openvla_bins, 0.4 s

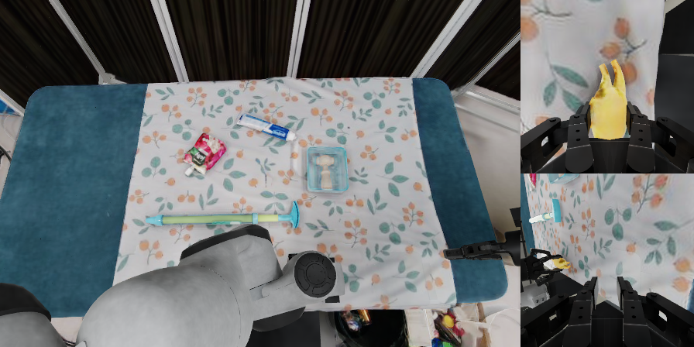R 468 194 750, -77 26 59, 64 29 71, 23. L 81 284 795, -2 38 92, 4 92 -38, 37. Camera 867, 2 -37 -93

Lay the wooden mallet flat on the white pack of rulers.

94 101 142 127 155 120 85 127 121 111 128 127 127 180
